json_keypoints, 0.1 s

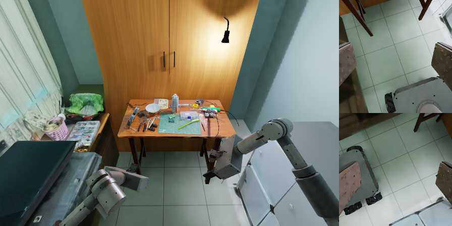R 473 -165 223, 19 43 -88, 92 -40 0, 78. L 458 140 163, 51 -17 -85, -31 -95 0, 78. Base. Camera 79 -1 808, 79 1 -61, 1 -100 0
{"right": {"points": [449.9, -216.0, 329.0, 427.8, -144.9, 222.9, 517.5, -184.3, 223.1]}, "left": {"points": [396.8, 160.3, 264.2, 442.3, 93.6, 162.7, 472.8, 186.7, 162.6]}, "base": [0.0, 0.0, 0.000]}

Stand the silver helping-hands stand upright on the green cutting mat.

{"right": {"points": [450.0, -216.2, 329.1, 428.0, -145.1, 223.0, 517.6, -184.6, 223.1]}, "left": {"points": [396.8, 160.5, 264.2, 442.4, 94.2, 162.7, 472.7, 186.6, 162.5]}, "base": [10.1, 0.0, 0.000]}
